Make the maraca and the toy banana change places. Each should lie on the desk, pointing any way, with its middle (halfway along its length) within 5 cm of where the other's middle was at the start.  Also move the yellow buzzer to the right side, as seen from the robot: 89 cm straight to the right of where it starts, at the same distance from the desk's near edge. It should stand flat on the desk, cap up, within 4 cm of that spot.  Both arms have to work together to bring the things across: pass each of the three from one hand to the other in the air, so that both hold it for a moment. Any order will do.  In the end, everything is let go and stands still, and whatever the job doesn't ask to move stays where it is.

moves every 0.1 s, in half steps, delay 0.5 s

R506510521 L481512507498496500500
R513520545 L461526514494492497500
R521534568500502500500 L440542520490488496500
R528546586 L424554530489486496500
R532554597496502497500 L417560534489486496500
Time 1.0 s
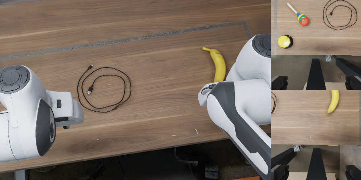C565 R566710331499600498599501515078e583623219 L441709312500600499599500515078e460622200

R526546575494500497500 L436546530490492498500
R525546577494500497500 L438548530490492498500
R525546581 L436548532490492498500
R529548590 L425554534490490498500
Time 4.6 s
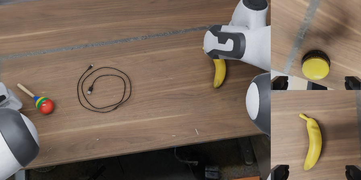C565 R584753394501600499600499506078e577632300 L387761330518594471583501555077e432632274

R503512507 L498506502
R503512507 L500506502
R501512506 L500506502
R501512506 L500506502
R501512506 L500506502
R501510506 L500506502
R501510506 L498504502
R501508504 L498504502
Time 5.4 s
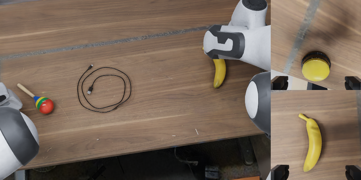C565 R584753395501600499600499506078e577633300 L386761330518594471583501555077e432633275

R502506502
R502504502
hold
hold
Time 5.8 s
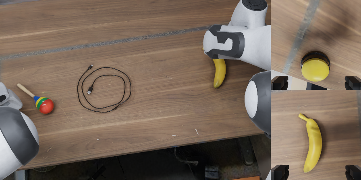C565 R584754395501600499600499506078e577633301 L386761330519594471583500556077e431633275

hold
R498518512 L498520500
R496536524 L498540498
R495564530 L498562498
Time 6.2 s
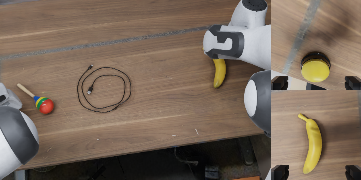C565 R584755396501600499600499506078e577634302 L386762331519594471582500557077e431634276

R493588529 L498576498
R492582523 L500566498
R493580517 L503564496
R493566515 L504556499
R494548511 L506544501
R494540509 L508532499
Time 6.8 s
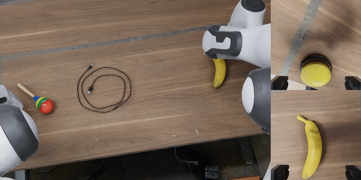C565 R584761398501600500600499506078e576637306 L386768330519594471582501557077e430636278

R495534507 L511520498
R495530505 L511514498
R495526505 L511510496
R495518505 L511506496
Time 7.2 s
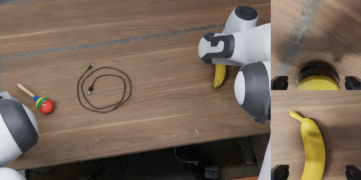C565 R583771399501600499600499506078e576643312 L386776329519594470582501557077e428640282

R495516505 L514506492
R495516505 L516504491
R495516503 L518504487
R495518503 L518502487
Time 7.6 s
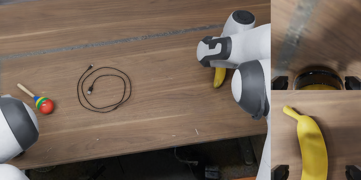C565 R583777400501600499600499506078e576647315 L386779328519594470582502557077e428642284

R493514503 L518500489
R493510503 L515498493
R493504503 L513496494
R493500503 L513494496
